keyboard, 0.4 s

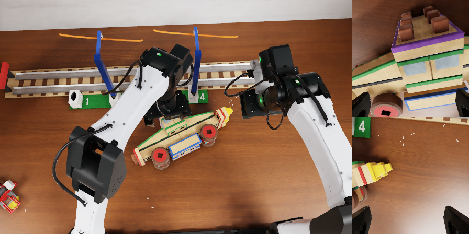R 213 714 321, -4 95 30, 99 0 14, 68. L -27 770 300, 3 99 -13, 97 0 24, 79. Camera 899, 0 93 37, 100 0 0

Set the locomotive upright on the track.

R> d1 f2 s1 k1 L> d9 f1 w4 q6
